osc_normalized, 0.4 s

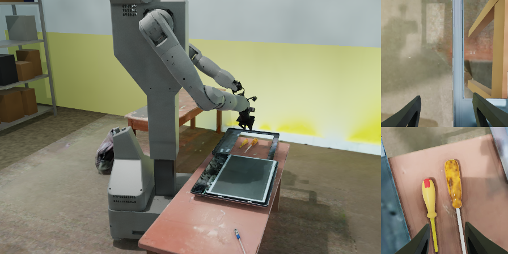R 507 186 121, 24 39 -89, 87 -50 2, 38. L 523 474 128, 42 -9 -90, -23 -97 -1, 57. Base. Camera 327 -1916 893, -8 94 -34, 100 9 0

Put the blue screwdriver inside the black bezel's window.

[-0.119, -0.716, -0.075, -0.018, 0.037, -0.464, 0.14, 0.000, 0.000, 0.000, 0.000, 0.000, 0.000, -0.30, 0.000, 0.000, 0.000]
